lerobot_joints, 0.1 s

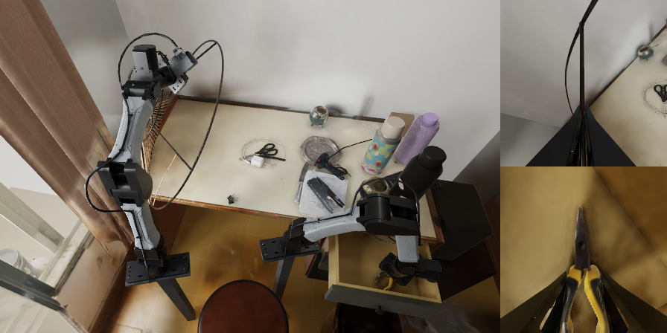R joints -114 132 66 -14 -16 -53, -118 -610 -119, 18 -27 -95, -86 -51 -2, 45. L joints -14 103 120 -34 22 45, 484 45 437, 77 -58 -26, -60 -52 -61, 6. Camera -388 -13 969, 62 -11 -78, -17 -98 0
{"right_j1.pos": -113.9, "right_j2.pos": 131.8, "right_j3.pos": 66.4, "right_j4.pos": -14.2, "right_j5.pos": -16.0, "right_j6.pos": -53.1, "right_grip.pos": 46, "left_j1.pos": -13.7, "left_j2.pos": 102.5, "left_j3.pos": 120.2, "left_j4.pos": -34.0, "left_j5.pos": 22.0, "left_j6.pos": 45.4, "left_grip.pos": 6}

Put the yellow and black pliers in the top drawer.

{"right_j1.pos": -114.5, "right_j2.pos": 132.0, "right_j3.pos": 66.9, "right_j4.pos": -13.7, "right_j5.pos": -17.1, "right_j6.pos": -53.0, "right_grip.pos": 0, "left_j1.pos": -13.4, "left_j2.pos": 102.5, "left_j3.pos": 119.6, "left_j4.pos": -33.5, "left_j5.pos": 22.8, "left_j6.pos": 45.7, "left_grip.pos": 0}
